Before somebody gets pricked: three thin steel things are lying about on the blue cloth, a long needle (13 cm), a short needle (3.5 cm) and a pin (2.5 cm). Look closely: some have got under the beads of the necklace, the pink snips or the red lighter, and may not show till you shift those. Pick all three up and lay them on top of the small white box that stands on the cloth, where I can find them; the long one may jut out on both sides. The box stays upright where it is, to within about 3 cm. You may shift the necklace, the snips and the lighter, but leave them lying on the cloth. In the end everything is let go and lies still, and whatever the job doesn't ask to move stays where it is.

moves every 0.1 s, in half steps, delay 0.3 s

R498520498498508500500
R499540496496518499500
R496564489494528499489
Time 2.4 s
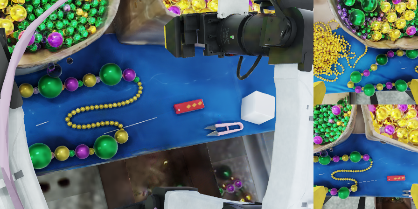C561 R580640336485588544595500531094 L487641309487590542595500530094

R494568489498536500489
R495560491502538498493
R496558497504540499485
R494560499506540499486
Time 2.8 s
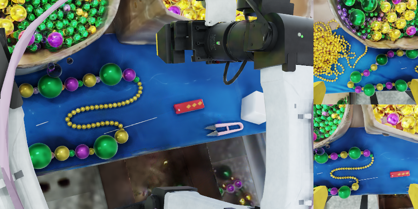C561 R578651334490592539597501523084 L487641309487590542595500530094

R494568497504542501492
R496548499506534501500
R494546501506536501486
R490550501506536501486
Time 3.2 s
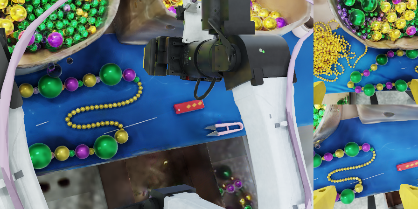C561 R577665331498593537600499508070 L487641309487590542595500530094

R485566492504540501492
R491550495504534501500
R486548496506536503486
R482552497506538503486
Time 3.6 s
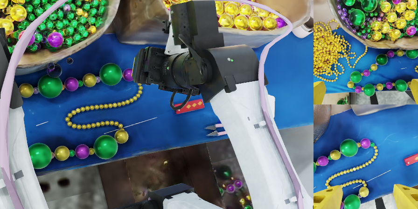C561 R574676329504594534600498493056 L487641309487590542595500530094

R475570490502538500492
R481556493500534500500
R475550492500536500485
R467550491502538500486
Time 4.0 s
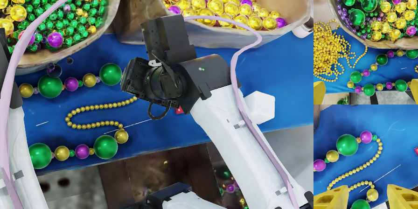C561 R571686326508594533598499480042 L487641309487590542595500530094

R458562484500540500492
R472550484500534500500
R468542485502538500486
R458536486502540500486
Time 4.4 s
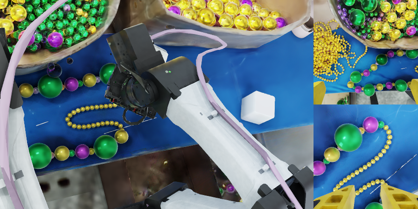C561 R564695324512595529594498467028 L487641309487590542595500530094

R442544479498542500493
R460530486500536500500
R453514491504538503500
R441508491503542505500
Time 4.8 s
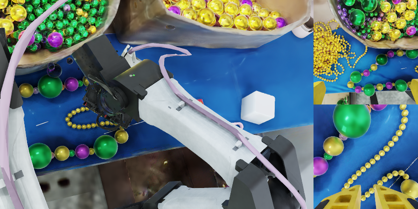C561 R556704320516596524589497454014 L487641309487590542595500530094

R433512486500540502500
R435516478496546501500
R445512474494548501500
R453506475494544501500
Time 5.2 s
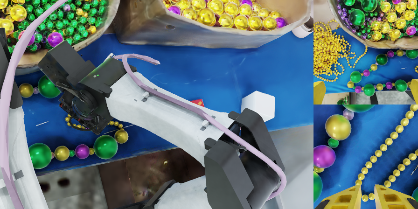C561 R546708319516596522581500441014 L487641309487590542595500530094

R463504474492540499500
R474504474492536497500
R481504475490532497500
R487504476491526495500
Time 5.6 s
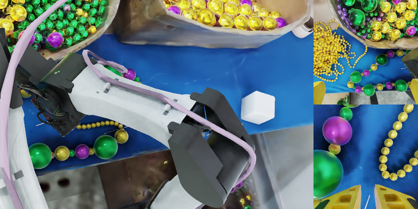C561 R535710317516597518568503427014 L487641309487590542595500530094

R497502479493520493500
R499502482493514493500
R499504482493510491500
R499506482493508491500
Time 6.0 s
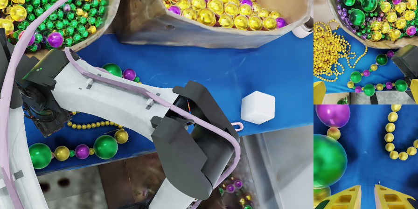C561 R530711316516598515558503418014 L487641309487590542595500530094

R497508481493508491500
R501506482493506491500
R502502486495504491500
R506500487495504491500
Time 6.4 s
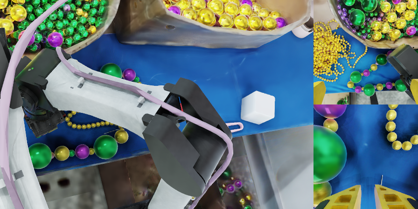C561 R528713315516598513555502416014 L487641309487590542595500530094

R510498487495502491500
R512498488495502491500
R512498488495502491500
R512498488495502491500
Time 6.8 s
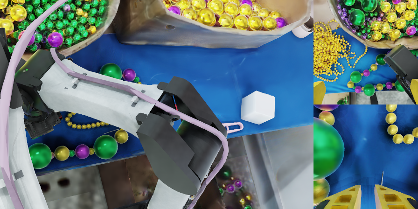C561 R527713315516598513553502415014 L487641309487590542595500530094

R510498489495500491500
R509498493497500493500
R507500495
R505500497
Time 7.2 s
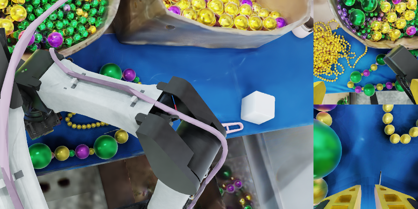C561 R528713314518598512553500415014 L487641309487590542595500530094

hold
hold
hold
hold
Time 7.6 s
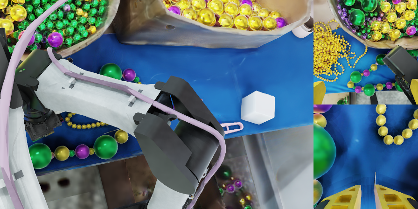C561 R528713313520597511553498415014 L487641309487590542595500530094

R505502497
R510504489500498500500
R510506489
R507506493
R500506500
R498508502
R500512502
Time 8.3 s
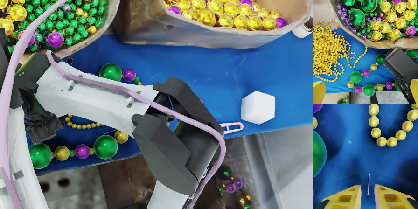C561 R530714311522597510553496415014 L487641309487590542595500530094

R500516502
R500514502501500504496
R500512502
R500510502
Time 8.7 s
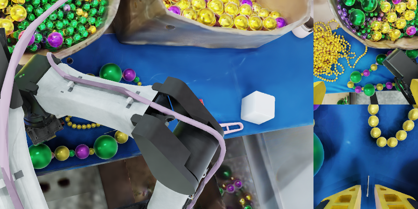C561 R530715312521597510553497415014 L487641309487590542595500530094

R500508500
R502508500
R502508500
R502508500
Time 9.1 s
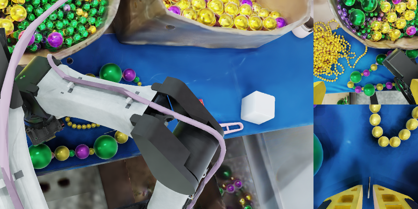C561 R529715312520597511553498415011 L487641309487590542595500530094

R502510500
R502510500500500500495
R502510500500500500495
R502510498500500500493
R502510498
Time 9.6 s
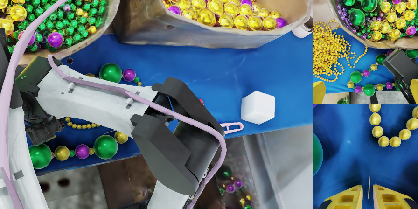C561 R529716312520597511553499415007 L487641309487590542595500530094

R502510498
R502510498
R502502498
R502494498
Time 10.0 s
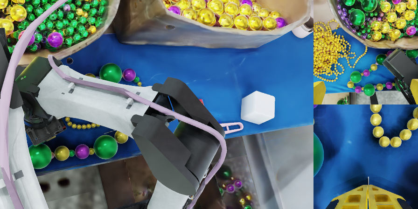C561 R529715312520597511553499415000 L487641309487590542595500530094

R504482499
R504470499
R512460500
R518448501
R519442505
R521444505
R517458507
R513470506
R508478503
